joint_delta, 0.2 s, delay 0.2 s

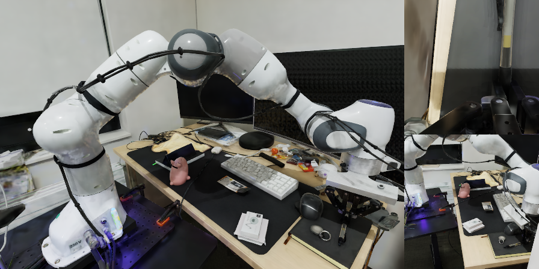R joints -42 53 -18 -79 19 130 -63, 413 -605 28, 0 0 -100, 7 100 0, 10. Camera -214 -557 488, 75 56 -35, 59 -81 -4

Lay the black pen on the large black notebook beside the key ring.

R500501500502500500500492
